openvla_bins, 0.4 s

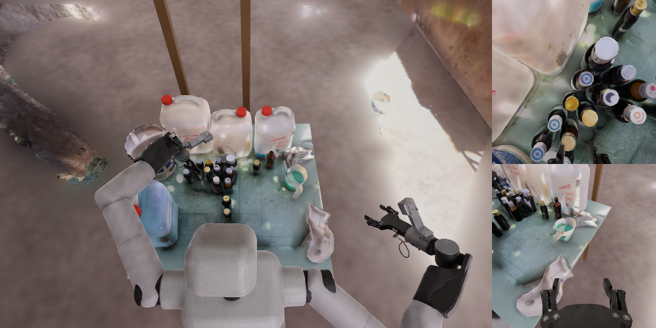R 486 184 1039, -43 -31 85, 85 -45 26, 70. L -243 15 1328, 18 36 91, 58 71 -40, 40. Camera 1298, -1 -49 -87

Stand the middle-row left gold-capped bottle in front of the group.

128 128 128 128 128 128 255 124 123 132 128 129 127 149
